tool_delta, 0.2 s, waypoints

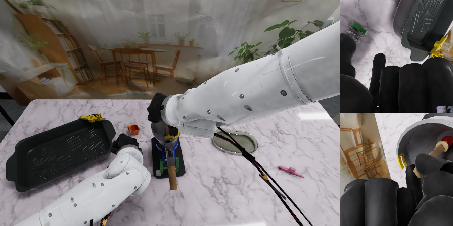R -10 475 401, 20 97 14, 64 -2 -76, 5, tips -8 -140 181, 4 -154 185, -24 -135 99, -2 -129 88, 10 -129 84. L -175 644 357, -25 97 -4, -24 -2 97, 36, tips -20 132 200, -6 174 192, -23 135 90, -9 132 79, 7 126 76. Camera 705, 0 73 68, 100 -1 0

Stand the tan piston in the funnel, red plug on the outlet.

R499500506500500500495t500500500i500500500r500500500 L500500500500500500504t501501500i501499500
